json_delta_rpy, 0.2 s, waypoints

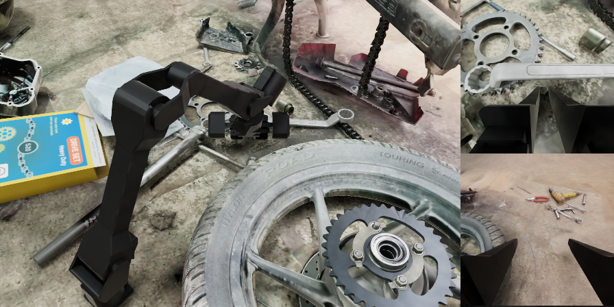R 351 -396 274, 75 2 -66, 1 -100 -2, 86. L 488 456 15, 47 36 -81, 61 -79 1, 12. Camera -117 22 695, 54 44 -71, 63 -78 -1

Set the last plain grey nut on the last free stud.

{"right": {"position": {"x": 0.0, "y": 0.1, "z": 0.3}, "rotation": {"roll": 0.0, "pitch": -0.1, "yaw": 0.1}}, "left": {"position": {"x": -12.9, "y": -21.9, "z": 41.4}, "rotation": {"roll": -0.5, "pitch": -0.2, "yaw": -0.2}, "grip": 0.08}}
